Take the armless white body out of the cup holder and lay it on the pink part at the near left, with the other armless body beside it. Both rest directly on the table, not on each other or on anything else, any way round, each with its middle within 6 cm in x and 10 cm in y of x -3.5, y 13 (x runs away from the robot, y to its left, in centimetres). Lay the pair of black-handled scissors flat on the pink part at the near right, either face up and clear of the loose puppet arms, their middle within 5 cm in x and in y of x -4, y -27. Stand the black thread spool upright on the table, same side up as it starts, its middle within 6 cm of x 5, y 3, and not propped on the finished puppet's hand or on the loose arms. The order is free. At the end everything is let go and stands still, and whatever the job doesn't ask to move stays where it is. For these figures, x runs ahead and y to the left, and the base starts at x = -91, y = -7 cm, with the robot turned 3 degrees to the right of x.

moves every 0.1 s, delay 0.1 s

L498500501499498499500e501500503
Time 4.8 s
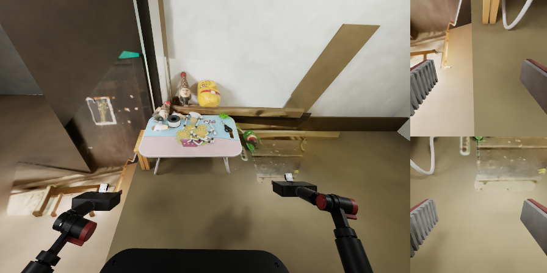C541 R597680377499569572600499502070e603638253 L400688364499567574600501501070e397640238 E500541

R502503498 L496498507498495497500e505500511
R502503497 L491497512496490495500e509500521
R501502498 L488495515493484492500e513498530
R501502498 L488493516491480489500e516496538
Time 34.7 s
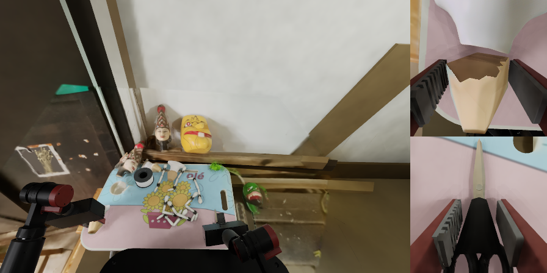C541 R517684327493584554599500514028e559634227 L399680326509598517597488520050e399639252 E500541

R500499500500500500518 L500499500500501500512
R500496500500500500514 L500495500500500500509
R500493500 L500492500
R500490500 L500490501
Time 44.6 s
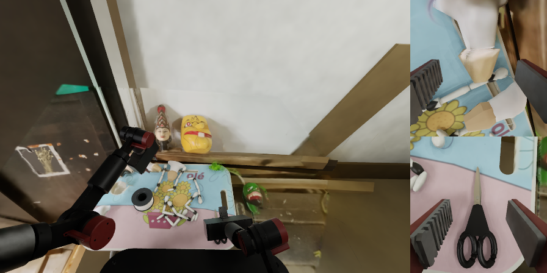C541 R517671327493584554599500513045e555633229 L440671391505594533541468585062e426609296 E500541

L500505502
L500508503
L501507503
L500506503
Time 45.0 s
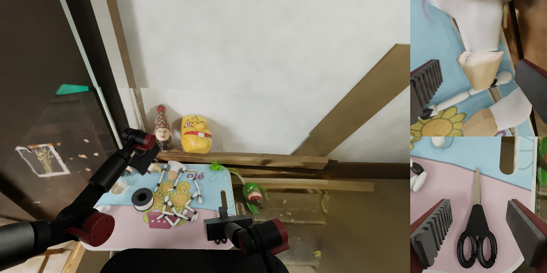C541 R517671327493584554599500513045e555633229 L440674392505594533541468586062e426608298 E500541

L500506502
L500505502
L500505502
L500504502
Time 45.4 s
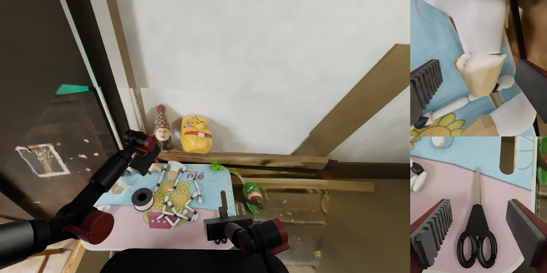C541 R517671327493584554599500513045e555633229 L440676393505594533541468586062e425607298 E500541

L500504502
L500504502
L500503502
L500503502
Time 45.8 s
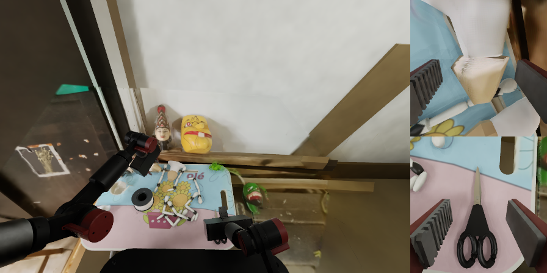C541 R517671327493584554599500513045e555633229 L440678393505594533540468586062e425606299 E500541

L500503502
L500503501
L501504501
L501504502
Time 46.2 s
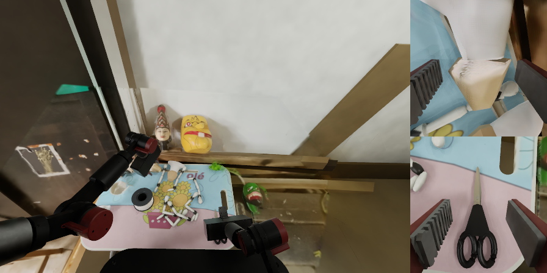C541 R517671327493584554599500513045e555633229 L440680394505594533540468586062e424606300 E500541

L500503502
L500503502
L500503501
L500502501
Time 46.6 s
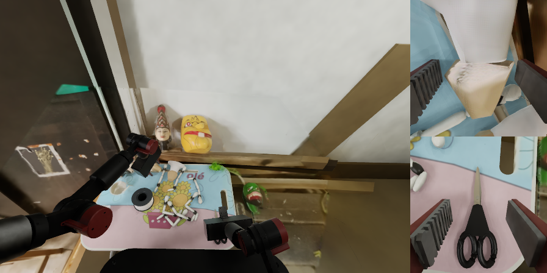C541 R517671327493584554599500513045e555633229 L440681395505594533540468586062e424605301 E500541

hold
hold
hold
hold
L500500500500499500460
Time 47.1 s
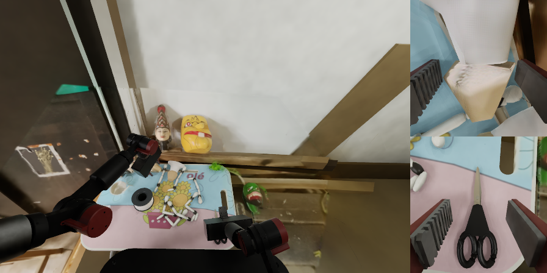C541 R517671327493584554599500513045e555633229 L440682395505594533540468586062e424605301 E500541

L500500500500499500460
L500500500500500500460
L500500500500500500460
L500499500500500500460
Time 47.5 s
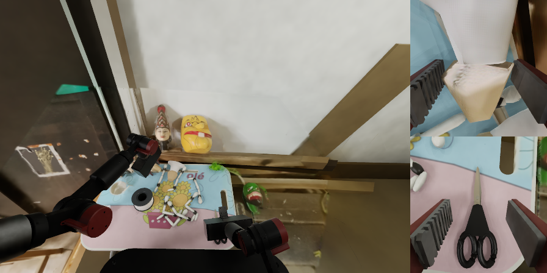C541 R517671327493584554599500513045e555633229 L440682395505594533540468586055e424605301 E500541

L500495499
L500490498
L500490497500502500490
L500492495500504500490
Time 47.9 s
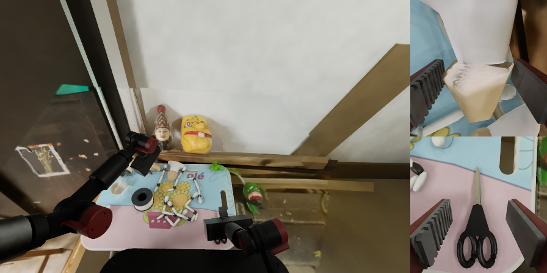C541 R517671327493584554599500513045e555633229 L440679395505594533540468586055e424605300 E500541

L500492493500507500490
L501492491500509500490
L501493490500508500490
L500493491500508500490
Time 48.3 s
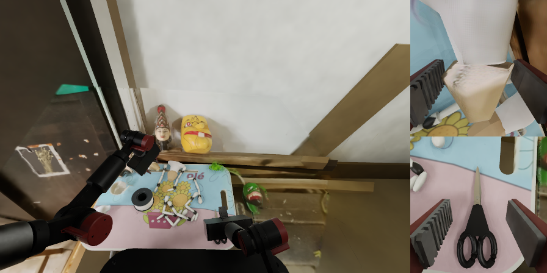C541 R517671327493584554599500513045e555633229 L440675392509594533549468581055e424609297 E500541

L500492491500509500490
L500492491500509500490
L500493491499508500490
L500492491499508500490
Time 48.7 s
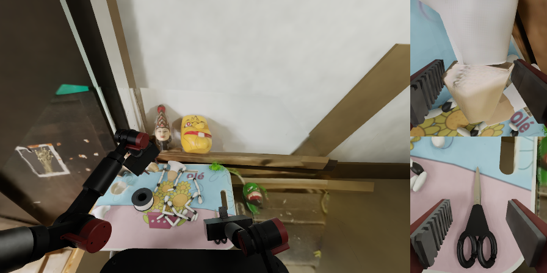C541 R517671327493584554599500513045e555633229 L441672388513594531560468573055e423612295 E500541

L501492491500509500490
L501492491500509500490
L500493492500508500490
L500493493500507500490
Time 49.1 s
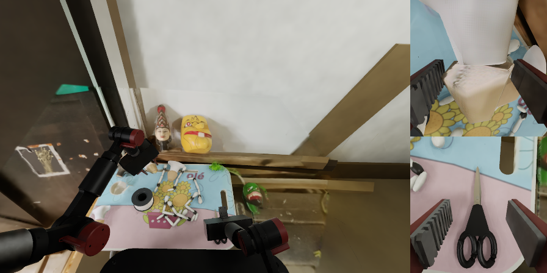C541 R517671327493584554599500513045e555633229 L441668384517594529569468565055e422613294 E500541

L500496495500504500490
hold
hold
hold
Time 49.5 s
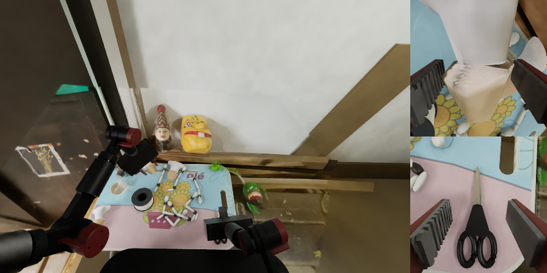C541 R517671327493584554599500513045e555633229 L441667383518594528572468561055e422614293 E500541

hold
L499500498e500501499
L499501492500502500490e500505495
L498502483500505500490e500510489
L497502474499507501490e501515483
L496502467499509501490e502517479
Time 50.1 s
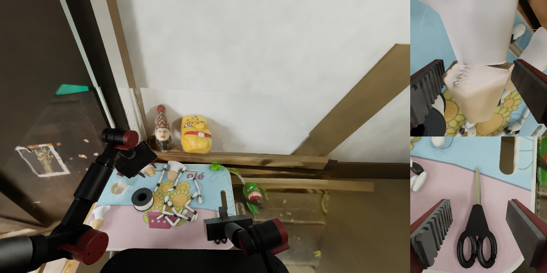C541 R517671327493584554599500513045e555633229 L440667377520594527575468557055e422617290 E500541

L495502460499510500490e502520474
L493502453499510500490e502521470
L492501449500510500490e502521466
L491500446500510500490e502519465
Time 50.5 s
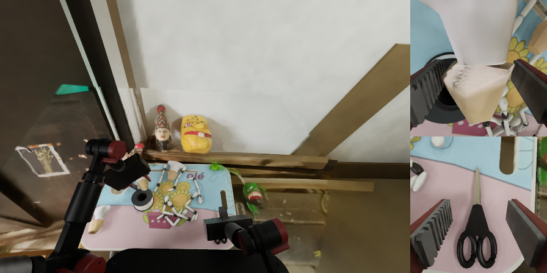C541 R517671327493584554599500513045e555633229 L436667359523595523584469545055e422626279 E500541

L491500444499511500490e502517466
L490498445499510499490e502514467
L490497448499509499490e502511468
L491498453500508499490e501509471
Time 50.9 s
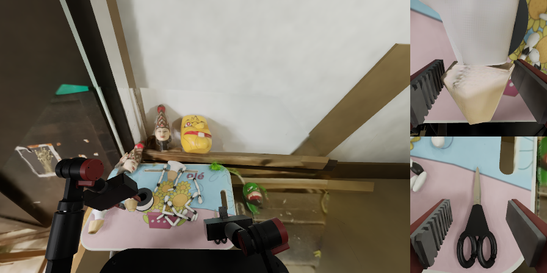C541 R517671327493584554599500513045e555633229 L432665336527594519590469531055e422632264 E500541

L493497460500506499490e501507475
L495498470499504500490e501504482
L497499483e501502490
L499500494e500501496
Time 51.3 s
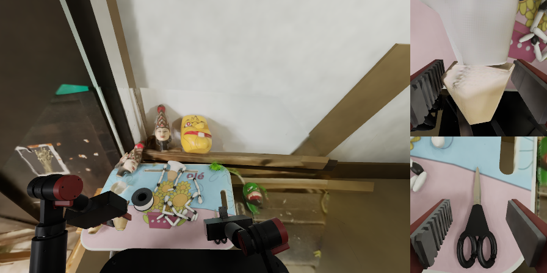C541 R517671327493584554599500513045e555633229 L429664321529594516592468523055e423635255 E500541

hold
hold
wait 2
L500505500
L500511500
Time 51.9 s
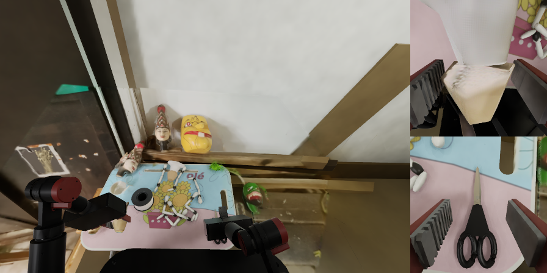C541 R517671327493584554599500513045e555633229 L429665320529594516592468523055e423635254 E500541

L500513499500501500490
L500513499
L500508500
L500507500
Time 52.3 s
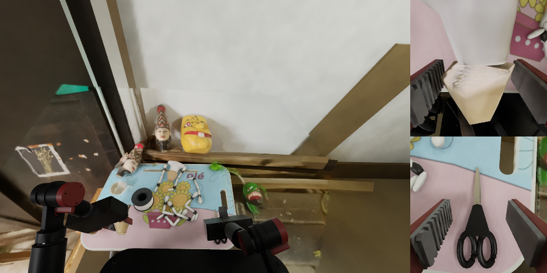C541 R517671327493584554599500513045e555633229 L429669320529594516592468522055e422636251 E500541

L500509500
L500508499
L500507499
L500507500
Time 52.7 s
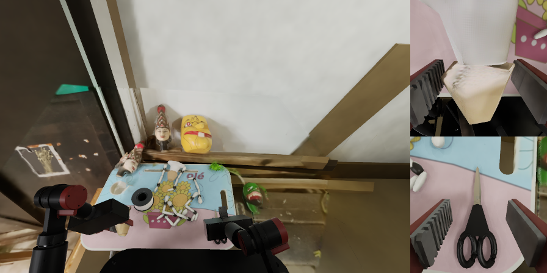C541 R517671327493584554599500513045e555633229 L429673320529594516592468522055e422637249 E500541

L500507500
L499506500
L500505500
L500505500
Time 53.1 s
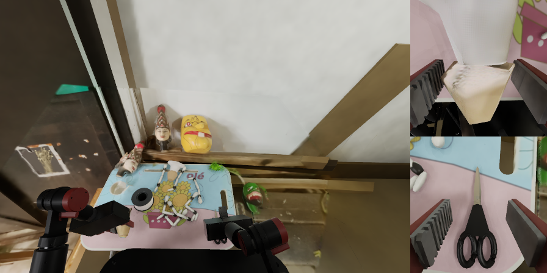C541 R517671327493584554599500513045e555633229 L429675320529594516592468522055e421637247 E500541

L500505500
L500504500
L500504500
L500504500
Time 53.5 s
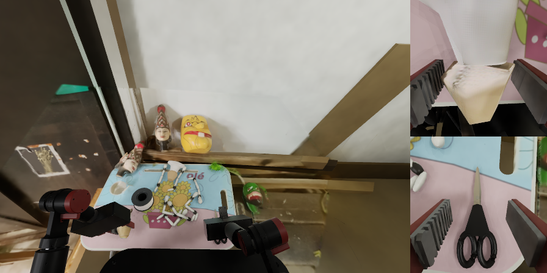C541 R517671327493584554599500513045e555633229 L429677320529594516592468522055e421637246 E500541

L500502500
L500502499
L500504499
L500504500
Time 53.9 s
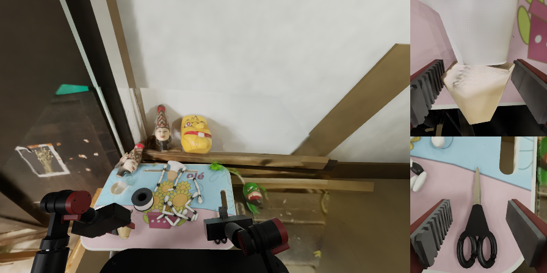C541 R517671327493584554599500513045e555633229 L429679320529594516592468522055e421637246 E500541

L500504500
L500504500
L500504500501500500490
L500503500
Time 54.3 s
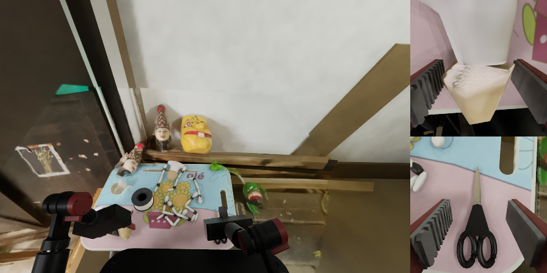C541 R517671327493584554599500513045e555633229 L429681320529594516592468522055e420637245 E500541

hold
hold
hold
hold
L499499500500500500514
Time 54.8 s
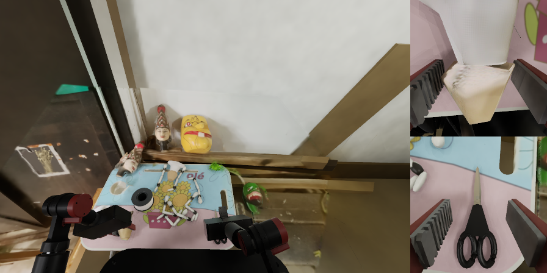C541 R517671327493584554599500513045e555633229 L429681320529594517592467522055e420638244 E500541

L499498500500500500507
L498495499
L497491498
L497488498
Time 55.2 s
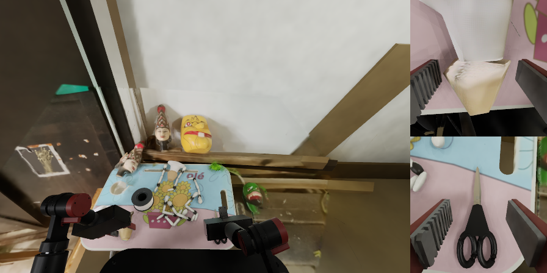C541 R517671327493584554599500513045e555633229 L429680320529594517592468522063e420637244 E500541

L496488498
L496488498
L496488498
L496488498
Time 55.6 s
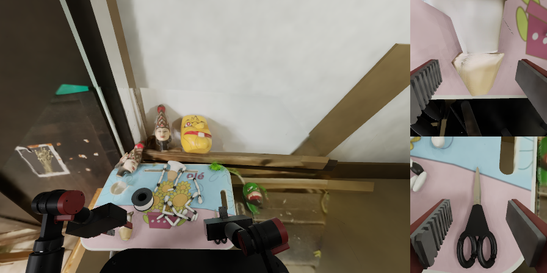C541 R517671327493584554599500513045e555633229 L427675319529594517592468522063e420637246 E500541

L497487498
L497487498
L496488498
L497493499
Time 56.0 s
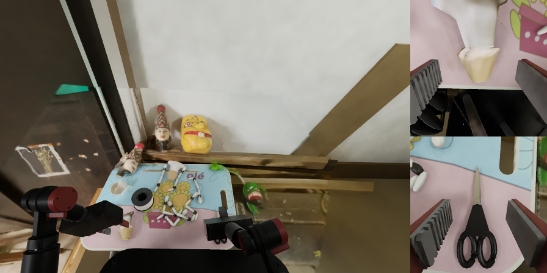C541 R517671327493584554599500513045e555633229 L426670318529594517592468521063e420637249 E500541

hold
hold
hold
hold
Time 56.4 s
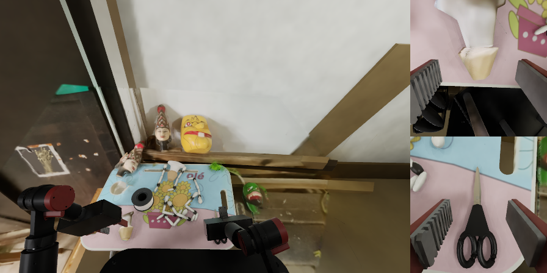C541 R517671327493584554599500513045e555633229 L425668318529594517592468521063e420637249 E500541

hold
hold
hold
hold
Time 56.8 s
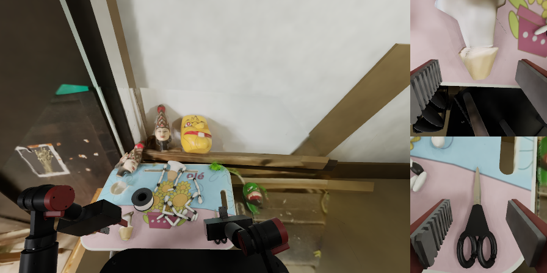C541 R517671327493584554599500513045e555633229 L425668318529594517592468521063e420637249 E500541

hold
hold
hold
hold
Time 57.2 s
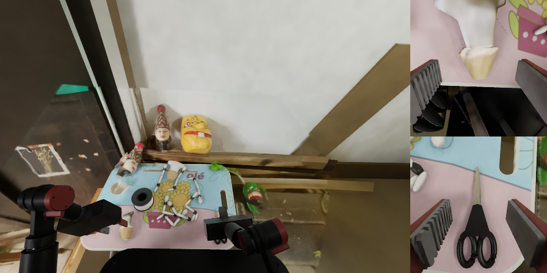C541 R517671327493584554599500513045e555633229 L425668318529594517592468522063e420637249 E500541

hold
hold
hold
hold
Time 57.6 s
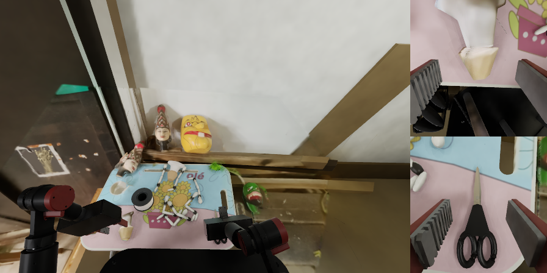C541 R517671327493584554599500513045e555633229 L425668318529594517592468522063e420637249 E500541

done
